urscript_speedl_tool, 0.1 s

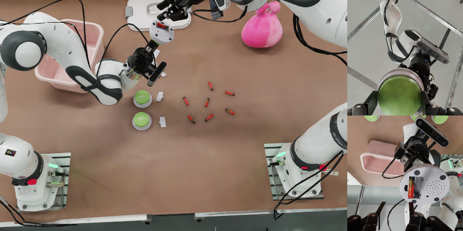R -47 714 659, -81 59 -5, 7 0 -100, 36. L -58 782 614, 50 -87 3, 42 27 87, 67. Camera 1195, -1 92 39, 100 1 0

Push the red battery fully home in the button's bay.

speedl(in_tool([0.014, -0.001, 0.029, 0.00, 0.00, 0.00]), a=5) # right
rq_move(146) # right
speedl(in_tool([0.000, 0.000, 0.000, 0.00, 0.00, 0.00]), a=5) # left
rq_move(172) # left
